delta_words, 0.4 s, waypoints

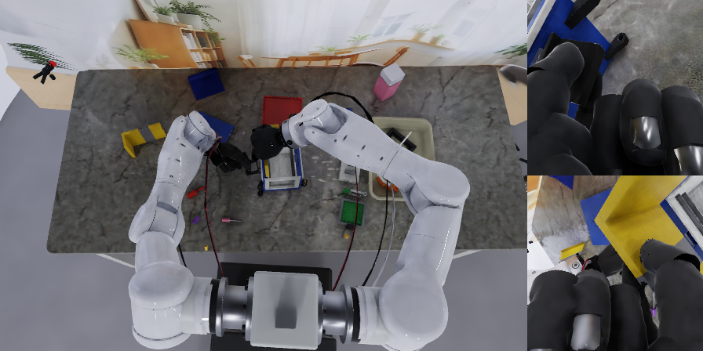R -5 1069 483, -2 97 26, 100 -1 9, 9, tips -3 -135 206, 2 -143 192, -25 -123 111, 3 -113 108, 6 -116 93. L -50 1196 458, 96 5 -28, -2 100 9, 10, tips 24 145 192, 30 158 181, -4 137 98, 19 125 96, 23 129 78. Camera 1277, 0 94 34, 100 0 0

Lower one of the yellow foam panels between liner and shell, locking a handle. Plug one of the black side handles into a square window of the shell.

R right 0 tipaway 0 close 9t500500500i500500500 L right 2 away 1 cw 4 close 10t500500500i500500500m500500500
